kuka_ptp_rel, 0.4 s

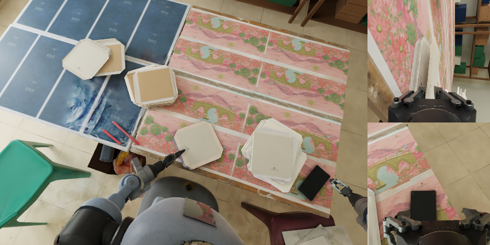R joints -131 19 83 104 108 -40 31, 343 -607 126, 38 -19 -91, -45 -89 0, 102. L joints 104 -68 -24 -109 -91 20 14, 293 93 35, 76 -58 -31, 25 -19 95, 17. Camera 163 57 994, 27 8 -96, 31 -95 1

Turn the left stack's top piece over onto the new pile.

R: GRIP(103.2)
L: PTP_REL {A1 4.14, A2 1.87, A3 -2.58, A4 -3.89, A5 -1.68, A6 0.60, A7 -6.31}
L: GRIP(18.4)
